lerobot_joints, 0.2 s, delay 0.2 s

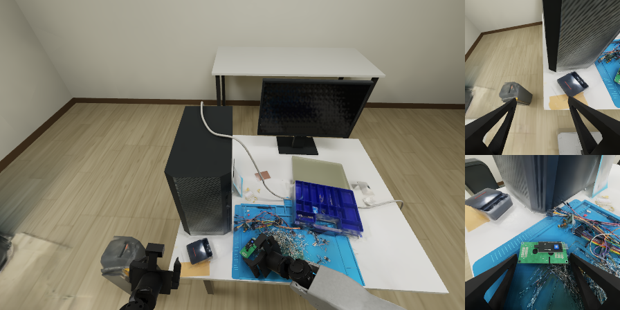R joints -13 -39 61 95 -34 -13 -3, 468 -13 13, 56 62 -56, 74 -67 0, 90. L joints -37 9 4 -127 1 37 0, 386 280 144, 80 5 -59, -4 -99 -14, 89. Torso joints -135. Base. Camera 159 61 820, 71 1 -70, 1 -100 0
{"right_j1.pos": -13.0, "right_j2.pos": -39.4, "right_j3.pos": 60.5, "right_j4.pos": 94.9, "right_j5.pos": -34.0, "right_j6.pos": -12.8, "right_j7.pos": -3.0, "right_grip.pos": 99, "left_j1.pos": -36.6, "left_j2.pos": 9.0, "left_j3.pos": 4.1, "left_j4.pos": -127.0, "left_j5.pos": 1.5, "left_j6.pos": 37.4, "left_j7.pos": 0.3, "left_grip.pos": 99, "t1.pos": -135.0, "forward.pos": 0.0, "left.pos": 0.0, "turn_left.pos": 0.0}

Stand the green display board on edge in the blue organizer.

{"right_j1.pos": -13.0, "right_j2.pos": -39.4, "right_j3.pos": 60.7, "right_j4.pos": 94.8, "right_j5.pos": -33.8, "right_j6.pos": -12.2, "right_j7.pos": -2.7, "right_grip.pos": 75, "left_j1.pos": -36.6, "left_j2.pos": 9.0, "left_j3.pos": 4.1, "left_j4.pos": -127.0, "left_j5.pos": 1.5, "left_j6.pos": 37.4, "left_j7.pos": 0.3, "left_grip.pos": 99, "t1.pos": -135.0, "forward.pos": 0.0, "left.pos": 0.0, "turn_left.pos": 0.0}
